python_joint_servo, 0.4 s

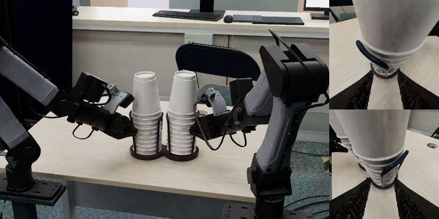R joints 22 72 20 19 -32 -12, 264 -110 100, 47 75 -47, 81 -57 -11, 48. L joints -44 65 18 14 -3 -5, 237 89 92, 63 -55 -55, -63 -77 5, 48. Camera -868 -253 641, 90 19 -39, 21 -98 0
right.servo_j([0.388, 1.252, 0.353, 0.323, -0.557, -0.208])
right.gripper.move(0.048)
left.servo_j([-0.768, 1.139, 0.319, 0.243, -0.051, -0.086])
left.gripper.move(0.048)

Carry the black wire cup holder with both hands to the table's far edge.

right.servo_j([0.399, 1.286, 0.391, 0.344, -0.549, -0.199])
right.gripper.move(0.047)
left.servo_j([-0.769, 1.171, 0.359, 0.264, -0.054, -0.090])
left.gripper.move(0.047)
